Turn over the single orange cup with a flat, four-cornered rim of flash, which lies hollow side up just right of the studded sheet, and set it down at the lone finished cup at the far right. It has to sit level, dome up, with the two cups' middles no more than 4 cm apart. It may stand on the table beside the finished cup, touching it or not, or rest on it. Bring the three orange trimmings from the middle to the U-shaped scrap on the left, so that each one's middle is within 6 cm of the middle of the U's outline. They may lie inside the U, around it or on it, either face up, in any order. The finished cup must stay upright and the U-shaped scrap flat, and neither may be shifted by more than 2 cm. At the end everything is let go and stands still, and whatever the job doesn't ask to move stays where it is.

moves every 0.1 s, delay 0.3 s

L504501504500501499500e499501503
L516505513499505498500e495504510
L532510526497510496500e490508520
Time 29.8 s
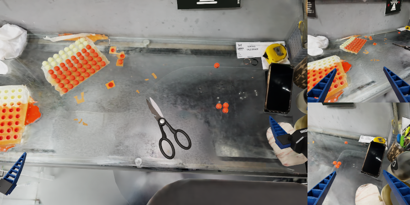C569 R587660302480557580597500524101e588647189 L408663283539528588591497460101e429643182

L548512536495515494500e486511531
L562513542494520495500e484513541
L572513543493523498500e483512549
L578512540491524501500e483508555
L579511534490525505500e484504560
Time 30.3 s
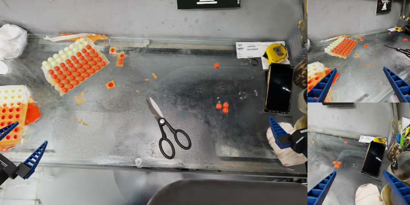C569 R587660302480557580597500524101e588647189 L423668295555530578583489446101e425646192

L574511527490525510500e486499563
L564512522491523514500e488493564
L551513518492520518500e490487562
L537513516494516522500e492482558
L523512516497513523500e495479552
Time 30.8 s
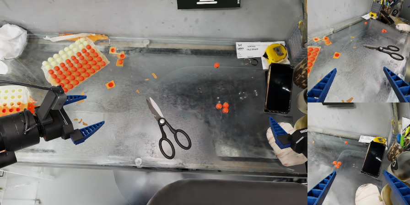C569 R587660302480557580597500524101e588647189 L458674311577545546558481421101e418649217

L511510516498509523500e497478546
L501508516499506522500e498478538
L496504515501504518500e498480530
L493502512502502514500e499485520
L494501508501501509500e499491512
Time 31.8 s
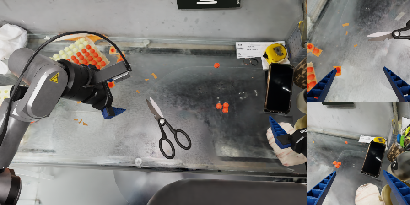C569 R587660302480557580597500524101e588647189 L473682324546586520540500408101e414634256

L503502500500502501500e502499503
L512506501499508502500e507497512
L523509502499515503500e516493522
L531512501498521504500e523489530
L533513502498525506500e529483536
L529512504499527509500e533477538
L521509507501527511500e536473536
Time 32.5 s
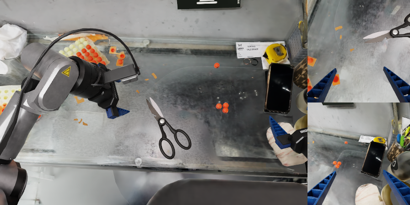C569 R587660302480557580597500524101e588647189 L478686325545589512525500403101e419631261

L512504512502525513500e536470532
L504499516502522513500e535469527
L498494517503518512500e530472520
L495492515503512510500e522478513
L497493510502507506500e513487507
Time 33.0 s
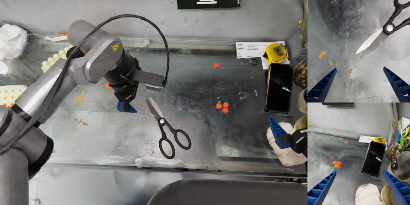C569 R587660302480557580597500524101e588647189 L488691328528596494478500402101e435620278

L499496504501503502500e505495503
hold
hold
hold
hold
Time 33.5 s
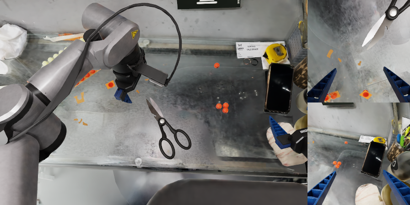C569 R587660302480557580597500524101e588647189 L486689334516599494463500407101e444611284

L502502499500501500460
L503503499500500500460
L503504499500500500460
L503505499500500500460
L502504500500500500470e500491503
L502503500500500500486e500489504
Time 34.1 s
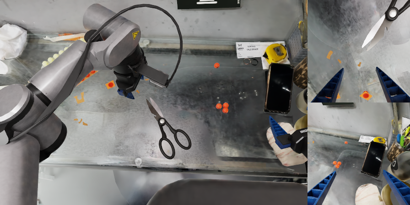C569 R587660302480557580597500524101e588647189 L487690334516599494463500407063e444611284

L498502502
L501503501
L503504500
L503503500
L501503500e501494502
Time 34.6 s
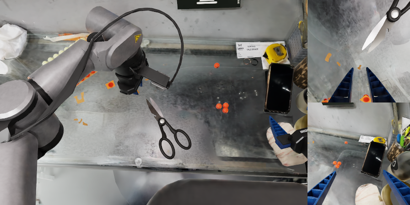C569 R587660302480557580597500524101e588647189 L487691333516599494463500407027e444609284

L499504501e501493502
L496503502
L498503502
L499503501
L499503501
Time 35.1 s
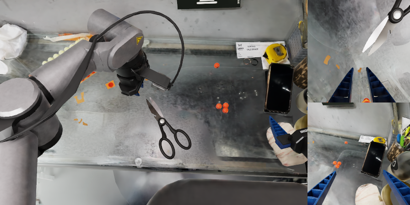C569 R587660302480557580597500524101e588647189 L488693333516599494462500407027e445608285

L500504500
L500504500
L500504500e502495502
L499504501e502494502
L496502503
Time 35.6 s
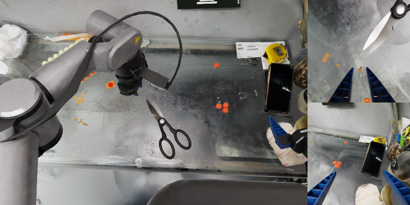C569 R587660302480557580597500524101e588647189 L487695334516599494463500407027e445608285

L498503502
L500500500
L500500500
hold
hold
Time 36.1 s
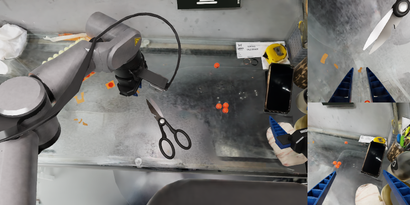C569 R587660302480557580597500524101e588647189 L487696334516599494463500407027e446607285

L500501500500500500480
L500501500500500500480
L500486500500500500490
L500471500
L501461503
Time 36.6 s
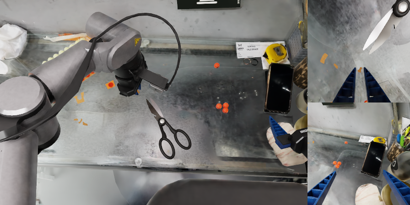C569 R587660302480557580597500524101e588647189 L487696334516599494463500407012e445607285

L502459502
L502475501e495481502
L502491502e499489501
hold
hold
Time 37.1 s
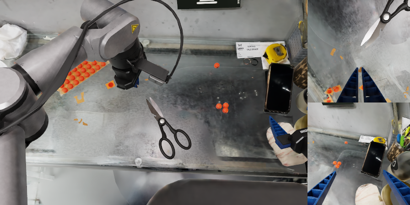C569 R587660302480557580597500524101e588647189 L487682334516599493463500407007e441600286

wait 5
L488504500500499500500e490501498
L459513500500495499500e468504492
L425523495500490499500e445506483
L406527487499488501500e436505474
L412523480499489502500e444502472
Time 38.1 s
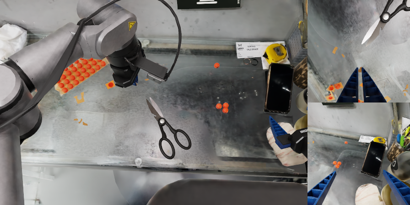C569 R587660302480557580597500524101e588647189 L483682334517598494464501407007e438598285

L442515482499493501500e463500478
L477506490e485500490
L498501497
hold
hold
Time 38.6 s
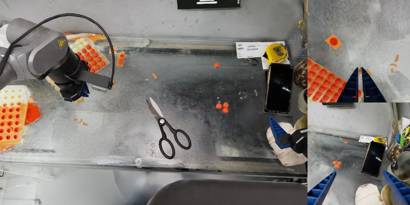C569 R587660302480557580597500524101e588647189 L446691329516599497479500402007e414599275

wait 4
L500506500
L500512500
L499512500
L498506500500500501512
L498502500500500501512
L499501500500500500508
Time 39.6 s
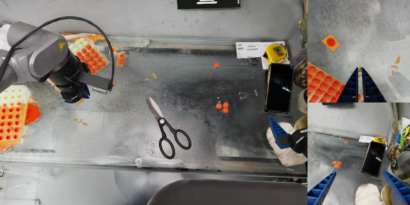C569 R587660302480557580597500524101e588647189 L447694328517598496479500402007e414601275

hold
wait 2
L500478500500500500509
L500455500500500500509
L500466504501500500505
L501489503
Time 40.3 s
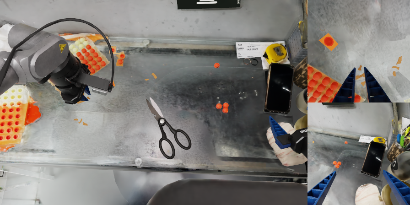C569 R587660302480557580597500524101e588647189 L446694328517599496479499402020e414601275

hold
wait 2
L506501503500499500500e503502502
L523504514501494499500e516507510
L544507527502489497500e532512518
L563509533502485495500e546515522
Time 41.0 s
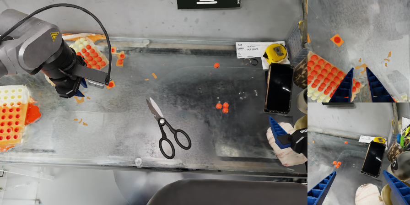C569 R587660302480557580597500524101e588647189 L447684329517599496480500402026e414596275

L573510531501483495500e556516522
L575510524500484496500e560514517
L569508517500485496500e557511511
L556506510500488497500e546508505
L533503505500493499500e529505502
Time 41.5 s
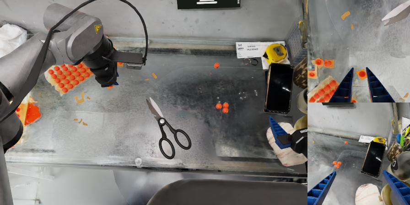C569 R587660302480557580597500524101e588647189 L474689341522597502505501400026e432602283

L513500502e511501500
L502499502
L500500501
hold
hold
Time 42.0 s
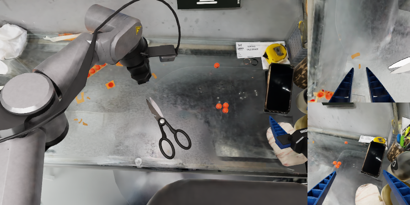C569 R587660302480557580597500524101e588647189 L494691344525597505520500402026e450605286

hold
L500502500
L500503500
L499505499
L499505499
L499505499
L500505500
L500506500
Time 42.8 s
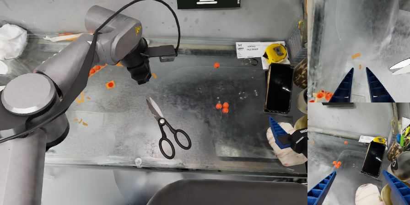C569 R587660302480557580597500524101e588647189 L494692345525597506520500402026e450606286

L499506499
L499504499
L499503500
L499503501
L499504500
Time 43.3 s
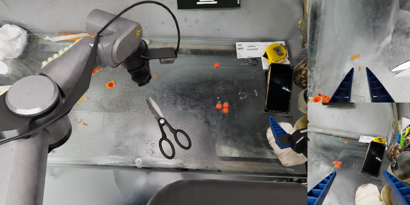C569 R587660302480557580597500524101e588647189 L494695344525597505520500402026e451607286

L500504500
L500503500
L500503500
L500500500
hold
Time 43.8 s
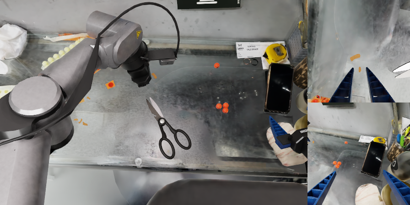C569 R587660302480557580597500524101e588647189 L494696344525597506520500402026e452608285

hold
hold
L500501500500500500479
L500501500500500500479
L499478500500500500490
L500456500
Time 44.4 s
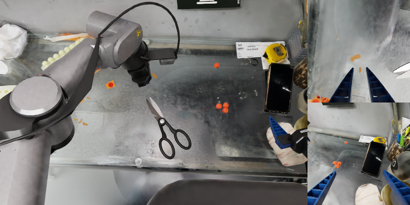C569 R587660302480557580597500524101e588647189 L494696345525597506520500402021e452607285

L499466504
L501489502
hold
hold
hold
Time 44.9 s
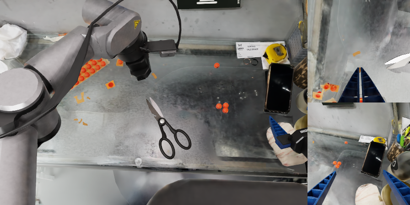C569 R587660302480557580597500524101e588647189 L494685344525597506520501402004e447602287

L494500500e495500500
L479503499e482500498
L460506496501500502500e465499494
L443509489501500503500e451497489
L434511480500500504500e444495483
L430512471499500504500e443493477
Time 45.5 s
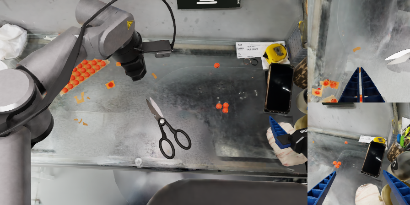C569 R587660302480557580597500524101e588647189 L488686344525597506520501402004e441602285

L435510465499500504500e446491473
L443508463498500504500e455490473
L457506467498500503500e467491477
L475504478e480494485
L490502491e493498494
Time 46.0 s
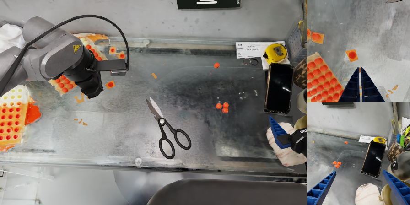C569 R587660302480557580597500524101e588647189 L455690331519598505520502402004e415598276

L499500499
hold
hold
hold
L500506500
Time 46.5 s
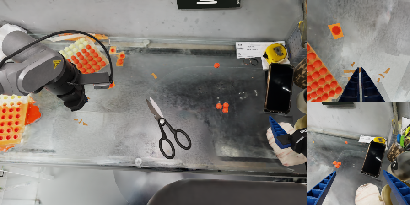C569 R587660302480557580597500524101e588647189 L446692324517599504520500402004e407596270

L500511500
L500512499
L500506500499500500512
L500502500499500500512
L500501500500500500508
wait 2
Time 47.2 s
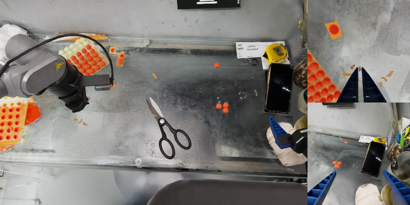C569 R587660302480557580597500524101e588647189 L446695324517599504520500402010e408598271

hold
hold
L500478500500500500521
L500455500500500500521
L501465504501500500511
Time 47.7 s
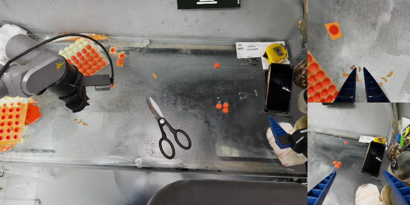C569 R587660302480557580597500524101e588647189 L446695324517599504520500402015e408597271

L502488503
hold
hold
hold
L504500503500500499500e503502502
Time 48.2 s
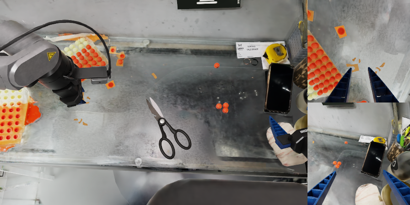C569 R587660302480557580597500524101e588647189 L446684324516599504520500402035e406592270

L514503513501497499500e511506509
L529505526502492498500e522511518
L544506536503490497500e534515524
L554506539503488497500e544517526
L562506537503486496500e551517525
L566506532502486496500e556515521
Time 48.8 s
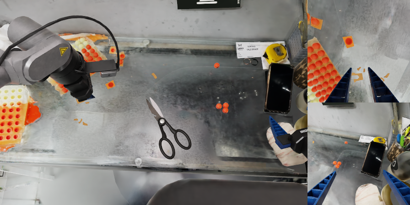C569 R587660302480557580597500524101e588647189 L454686331517598506528501404035e413595274

L565506525501487497500e559513516
L562505517501488497500e556511511
L553504510500489498500e549509505
L540503505500491498500e539506502
L525502502500495499500e523503500
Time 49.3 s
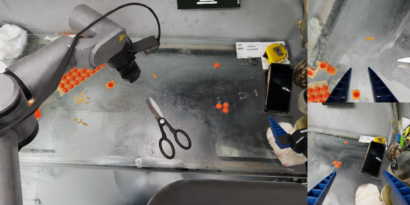C569 R587660302480557580597500524101e588647189 L486690346520597514552501414035e439603285

L508501502e510501500
hold
L500499502
L500499501
hold
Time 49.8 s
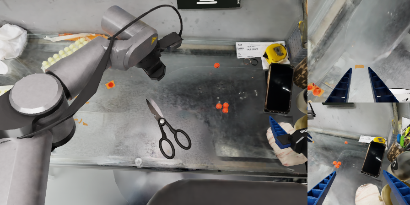C569 R587660302480557580597500524101e588647189 L500692348520597516560500420035e453606286

hold
hold
hold
hold
L499501500
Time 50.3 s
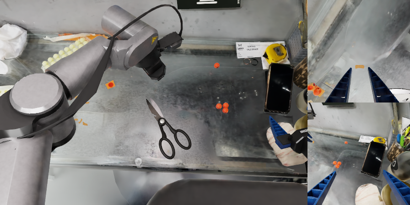C569 R587660302480557580597500524101e588647189 L500691348520597516560500420035e453606286

L499503500
L500505500
L501506499
L502506498
L500506499
L500506499
L500506499
L500505499
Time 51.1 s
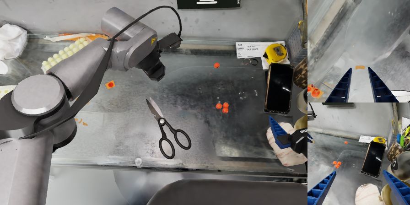C569 R587660302480557580597500524101e588647189 L500693348520597516561500421035e454607286

L500504499
L501504499
L500505499
L500505500
L500504500
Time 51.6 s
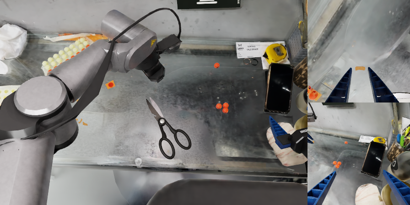C569 R587660302480557580597500524101e588647189 L500695348521597516561500421035e454608285

L501504499
L500504499
L500500500
hold
hold
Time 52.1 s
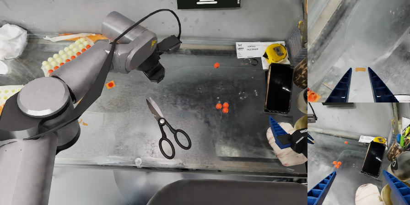C569 R587660302480557580597500524101e588647189 L500696348520597516561500421035e455608285

hold
L501501500500500500482
L501501500500500500482
L501479499500500500490
L500456499
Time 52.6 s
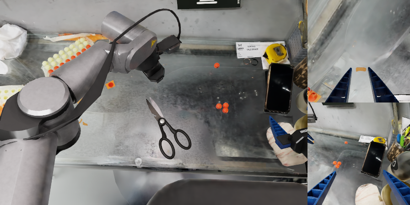C569 R587660302480557580597500524101e588647189 L500696348520597516561500421031e455608285

L499466504
L500489503
hold
hold
hold
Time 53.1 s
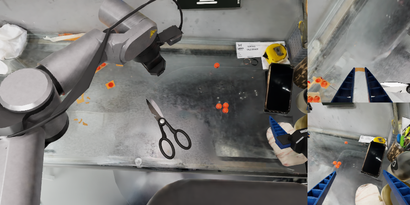C569 R587660302480557580597500524101e588647189 L500685348520597516561500421020e450602287

hold
L492502500e493501500
L473505499499502500500e478502498
L448508496499505501500e460502495
L428511491499505502500e446501489
L418512483498506503500e440500483
L417511476498507504500e442498478
L425508472498506503500e448495476
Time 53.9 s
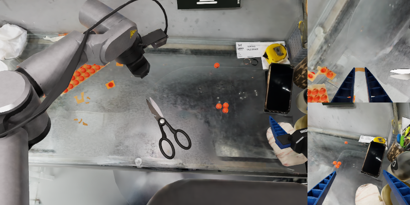C569 R587660302480557580597500524101e588647189 L485687347520597514556500417020e439603285

L442505474498505502500e460494478
L464503483498503502500e477496486
L487501493e492499494
hold
hold
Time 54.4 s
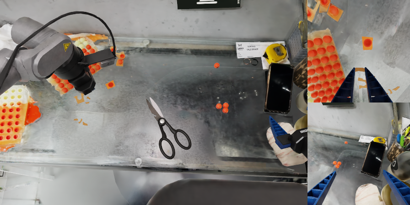C569 R587660302480557580597500524101e588647189 L449691335516598508547500412020e414601275

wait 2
L501506500
L500511500
L500511500
L500506500500500500512
L500503500500500500512
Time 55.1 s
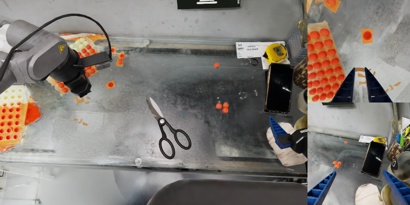C569 R587660302480557580597500524101e588647189 L447693334516598508546500411020e413601274

L500502500500500500508
hold
hold
hold
hold
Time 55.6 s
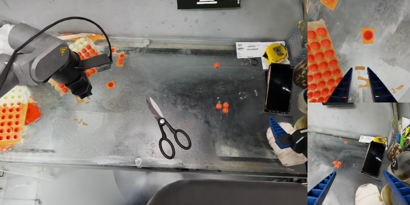C569 R587660302480557580597500524101e588647189 L447695334516598508546500411032e413602274

L500478500500500500511
L500455500500500500511
L500465504502500500506
L501488503
hold
hold
